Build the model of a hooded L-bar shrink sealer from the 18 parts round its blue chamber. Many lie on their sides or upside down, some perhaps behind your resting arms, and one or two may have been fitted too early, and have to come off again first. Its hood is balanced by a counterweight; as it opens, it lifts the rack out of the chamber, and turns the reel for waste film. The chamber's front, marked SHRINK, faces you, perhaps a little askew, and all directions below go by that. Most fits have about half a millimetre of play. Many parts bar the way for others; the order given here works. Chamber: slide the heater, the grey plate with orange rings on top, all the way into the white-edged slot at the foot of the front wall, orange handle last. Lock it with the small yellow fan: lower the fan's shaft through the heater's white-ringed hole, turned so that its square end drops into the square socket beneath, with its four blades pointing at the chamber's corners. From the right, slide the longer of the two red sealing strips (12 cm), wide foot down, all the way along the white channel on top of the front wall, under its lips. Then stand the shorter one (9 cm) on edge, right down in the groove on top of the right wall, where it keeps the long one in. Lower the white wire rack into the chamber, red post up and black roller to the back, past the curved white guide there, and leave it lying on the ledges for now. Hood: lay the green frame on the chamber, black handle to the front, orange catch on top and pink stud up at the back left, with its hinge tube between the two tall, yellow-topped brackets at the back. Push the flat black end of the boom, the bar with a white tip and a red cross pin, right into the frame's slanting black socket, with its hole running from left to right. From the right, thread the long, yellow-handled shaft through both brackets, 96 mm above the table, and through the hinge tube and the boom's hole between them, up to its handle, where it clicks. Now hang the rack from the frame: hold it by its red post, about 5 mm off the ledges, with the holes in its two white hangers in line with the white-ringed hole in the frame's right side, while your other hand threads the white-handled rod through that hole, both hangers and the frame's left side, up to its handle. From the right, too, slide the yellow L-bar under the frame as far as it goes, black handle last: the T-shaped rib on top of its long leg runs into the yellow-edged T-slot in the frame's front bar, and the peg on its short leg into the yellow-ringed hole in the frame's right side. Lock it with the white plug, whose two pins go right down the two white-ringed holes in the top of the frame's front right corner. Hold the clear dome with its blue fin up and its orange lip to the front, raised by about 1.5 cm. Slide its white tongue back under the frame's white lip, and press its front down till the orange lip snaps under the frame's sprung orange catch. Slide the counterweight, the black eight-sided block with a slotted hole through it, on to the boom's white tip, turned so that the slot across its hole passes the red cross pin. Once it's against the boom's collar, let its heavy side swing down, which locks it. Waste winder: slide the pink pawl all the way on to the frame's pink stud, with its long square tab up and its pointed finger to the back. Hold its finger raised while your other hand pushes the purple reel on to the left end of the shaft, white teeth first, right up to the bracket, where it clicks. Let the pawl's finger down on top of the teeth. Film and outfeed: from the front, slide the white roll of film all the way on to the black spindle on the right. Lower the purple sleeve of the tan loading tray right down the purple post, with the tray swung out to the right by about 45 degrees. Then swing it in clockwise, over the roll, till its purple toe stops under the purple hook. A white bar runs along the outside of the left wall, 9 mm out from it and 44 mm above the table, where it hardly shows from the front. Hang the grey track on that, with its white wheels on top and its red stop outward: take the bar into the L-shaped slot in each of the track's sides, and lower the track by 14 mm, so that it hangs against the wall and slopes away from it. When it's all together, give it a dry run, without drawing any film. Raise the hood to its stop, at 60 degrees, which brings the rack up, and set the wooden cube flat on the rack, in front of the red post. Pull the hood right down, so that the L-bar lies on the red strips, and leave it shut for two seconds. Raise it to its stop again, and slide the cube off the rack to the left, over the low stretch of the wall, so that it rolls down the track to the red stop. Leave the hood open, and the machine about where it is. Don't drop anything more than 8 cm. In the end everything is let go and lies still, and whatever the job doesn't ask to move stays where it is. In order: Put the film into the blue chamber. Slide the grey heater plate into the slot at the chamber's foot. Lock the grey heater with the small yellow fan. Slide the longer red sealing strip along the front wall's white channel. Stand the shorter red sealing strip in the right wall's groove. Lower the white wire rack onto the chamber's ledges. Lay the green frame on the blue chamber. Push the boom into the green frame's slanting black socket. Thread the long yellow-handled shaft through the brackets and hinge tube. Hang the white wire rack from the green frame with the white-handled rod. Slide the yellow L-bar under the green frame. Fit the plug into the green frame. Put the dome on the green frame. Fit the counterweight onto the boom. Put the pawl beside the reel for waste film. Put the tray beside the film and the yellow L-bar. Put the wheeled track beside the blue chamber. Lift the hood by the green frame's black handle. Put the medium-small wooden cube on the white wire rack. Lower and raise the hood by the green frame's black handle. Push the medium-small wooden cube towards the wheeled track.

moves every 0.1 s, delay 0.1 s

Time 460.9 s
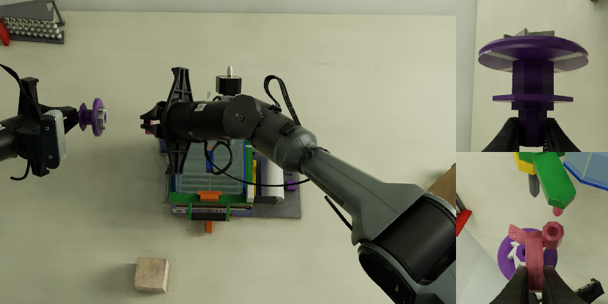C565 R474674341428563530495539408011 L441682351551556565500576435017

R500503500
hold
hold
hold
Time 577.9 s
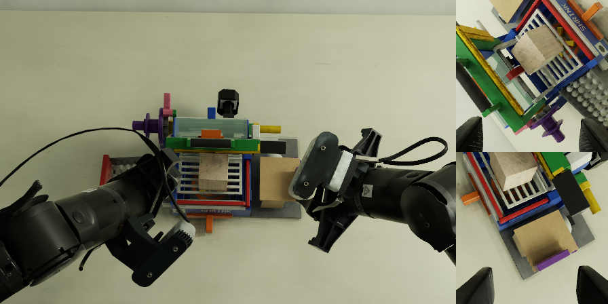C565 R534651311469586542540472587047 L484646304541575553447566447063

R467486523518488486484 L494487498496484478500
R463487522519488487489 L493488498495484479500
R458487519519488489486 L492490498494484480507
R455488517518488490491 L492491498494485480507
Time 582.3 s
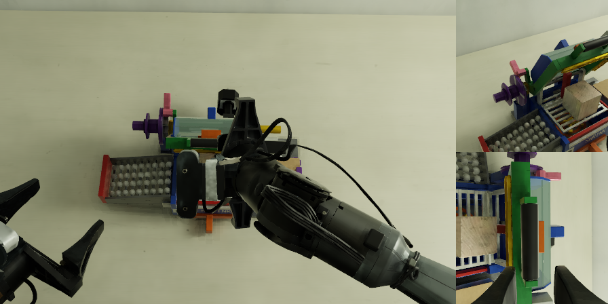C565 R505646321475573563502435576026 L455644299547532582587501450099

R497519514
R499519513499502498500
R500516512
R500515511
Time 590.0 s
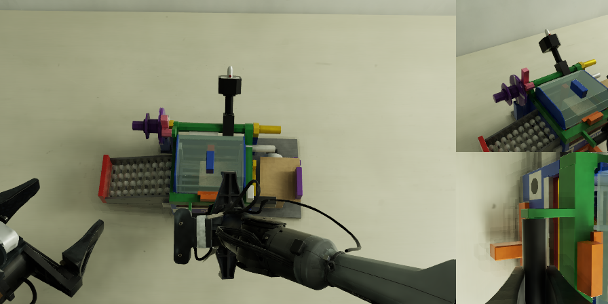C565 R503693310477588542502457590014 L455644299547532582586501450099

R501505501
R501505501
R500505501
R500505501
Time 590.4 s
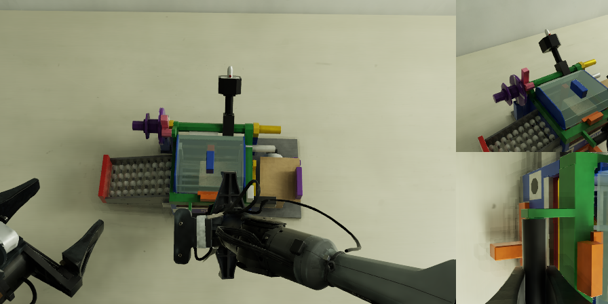C565 R503693310477588542502457590014 L455644299547532582586501450099

R500497500
R500490499501499501500
R500476500504499500500
R500463501506499500500
R500452505508500500500
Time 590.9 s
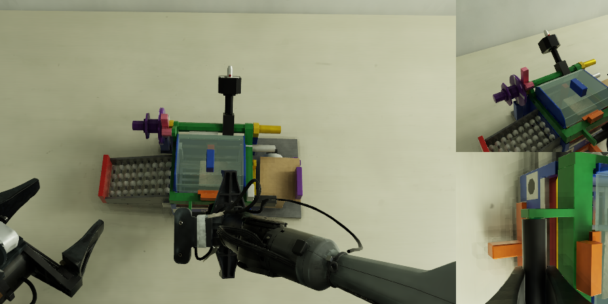C565 R503687310477586545502454589014 L455644299547532582586501450099

R501447509509499500500
R501446515510500500500
R502446521510500500500
R502451525510500501500
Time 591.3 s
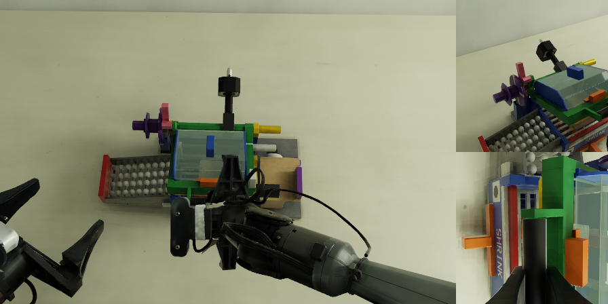C565 R503673313478583551502448585014 L455644299547532582586501450099

R502454527510499501500
R501463527509499501500
R501469527508500500500
R501476523507500500500
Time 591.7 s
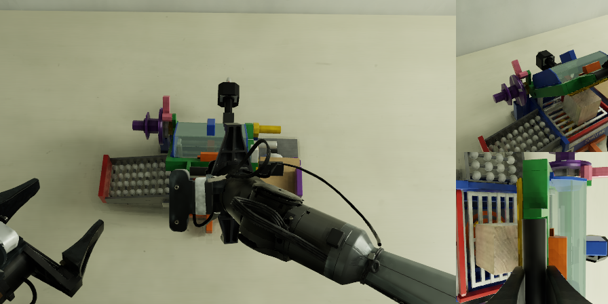C565 R503660321477578559502440580014 L455644299547532582586501450099

R501482520505500500500
R501488515503500499500
R501490513502500499500
R501495507
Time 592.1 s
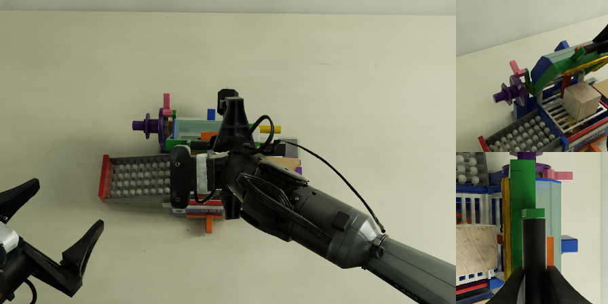C565 R503655327477574563501436576014 L455644299547532582586501450099

R501498503
R501500500
hold
R501500500500500500512
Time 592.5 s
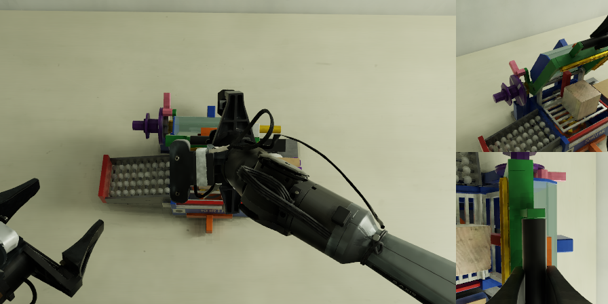C565 R503655328477574563501436577016 L455644299547532582586501450099

R501500500500500500512
R500500500500500500507
hold
hold
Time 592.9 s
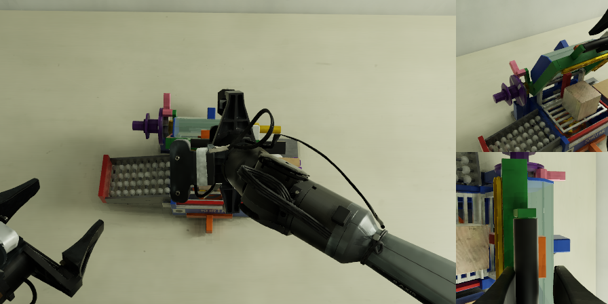C565 R503655328477574563501436576025 L455644299547532582586501450099

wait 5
R501495496
R502491491
R506480482501499500500
R509468475502497501500
R511460476505492503500
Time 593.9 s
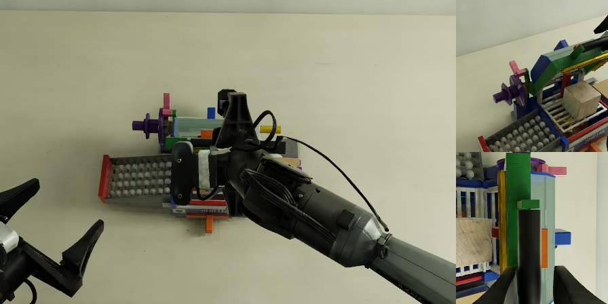C565 R505651324478574563501435576025 L455644299547532582586501450099

R513459480508488505500
R516469483511484501500
R518481484512482497500
R519499487511482490494
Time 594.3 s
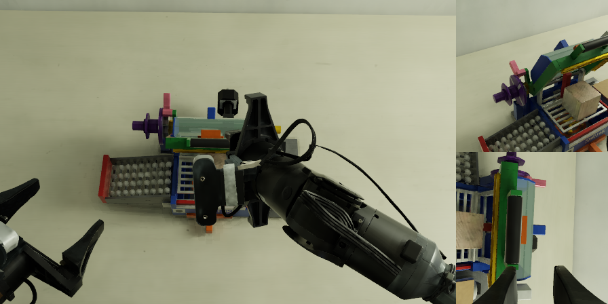C565 R510639318467567566490428569025 L455644299547532582586501450099

R519511489510483486494
R516521491508485483494
R514526492507486482500
R511528494506485481494
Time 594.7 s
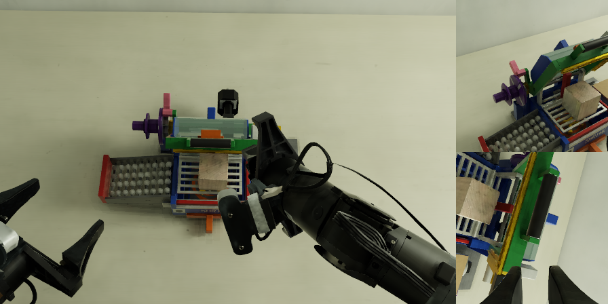C565 R516646315469569565463428559016 L455644299547532582586501450099

R507530494505484481500
R502530494505483482495
R498531495505483482500
R491531497505481484500
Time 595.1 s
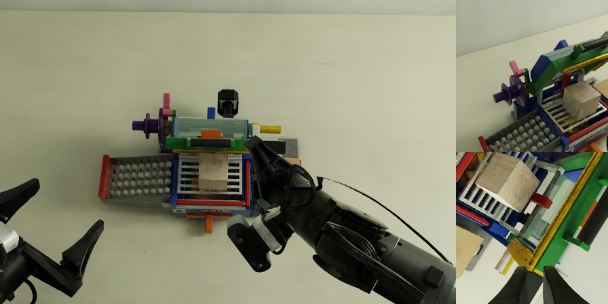C565 R517656313472573563440436548011 L455644299547532582586501450099

R485531497505479485500
R478528500505477488500
R474525502506476491500
R476523507508476492489
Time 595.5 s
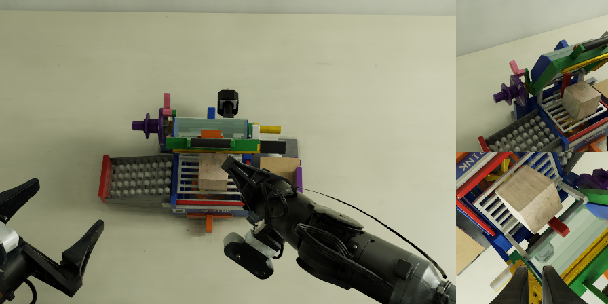C565 R511664314467573560423443527006 L455644299547532582586501450099

R480522510508477492489
R494524514508480489500
R506526516509482486500
R517530515507485483500
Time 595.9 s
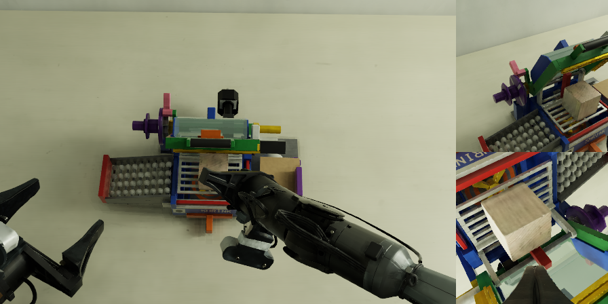C565 R508670318463572558414450507000 L455644299547532582586501450099

R521531514506487482500
R516523509504491487500
R508522509502494492500
R503522510501496495500
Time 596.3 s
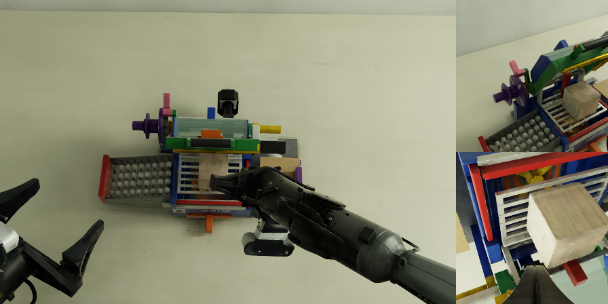C565 R514678323468575558407465495000 L455644299547532582586501450099

R501523511501496496500
R501519508500497497500
R499516506
R498514504
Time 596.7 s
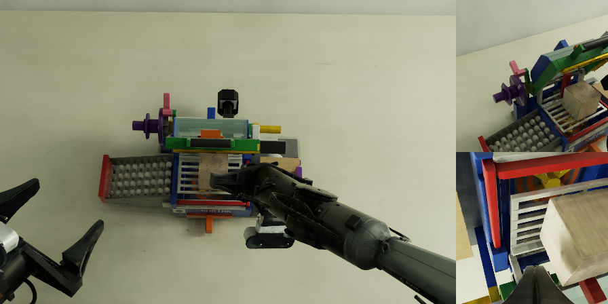C565 R514683326470576558406468492000 L455644299547532582586501450099

R497512504
R497510504
R496509504
R496508505
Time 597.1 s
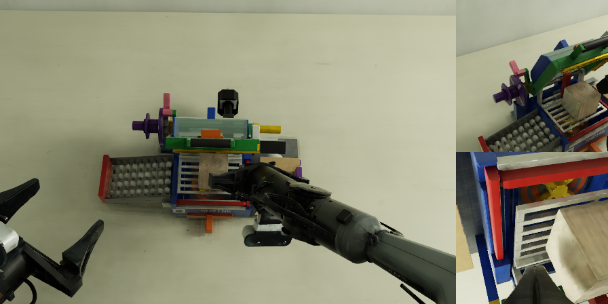C565 R513687327470576557405469492000 L455644299547532582586501450099

R495507505
R496504504
R497502502
R498500501
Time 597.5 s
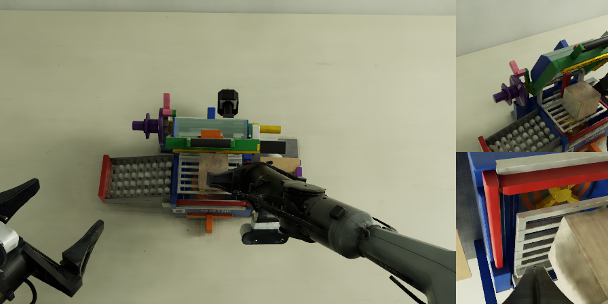C565 R513688328470576557405469492000 L455644299547532582586501450099

R498500501
R498500500
R498500500
hold
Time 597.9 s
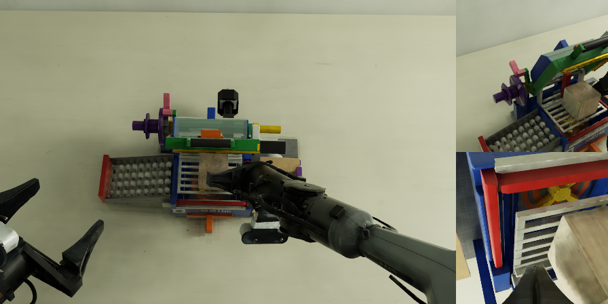C565 R512688328470576557405468492000 L455644299547532582586501450099

R496501500
R494501499
R488500499
R483499498
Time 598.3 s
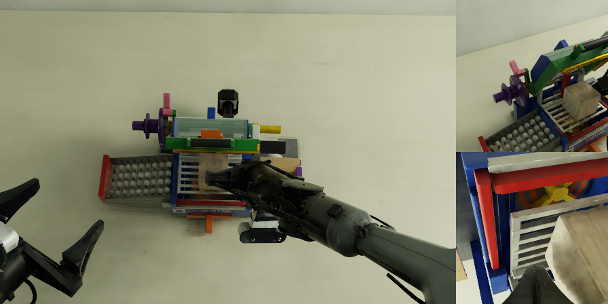C565 R511688329469576558406467492000 L455644299547532582586501450099

R478499498
R478500498
R476501498
R475501497
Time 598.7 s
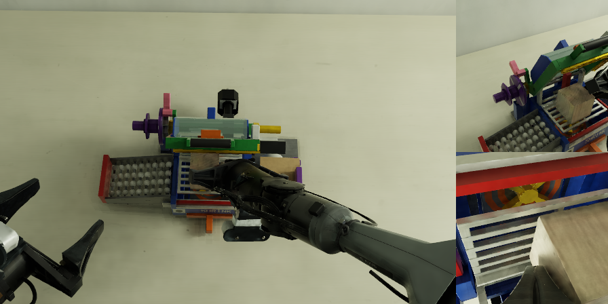C565 R503688329468575558406467491000 L455644299547532582586501450099

R474501497
R474500497
R474500497
R475501496
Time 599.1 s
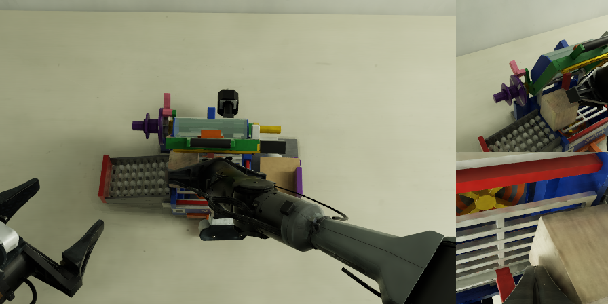C565 R494687330468575558406467491000 L455644299547532582586501450099

R483501496
R487501496
R489501497
R488501496
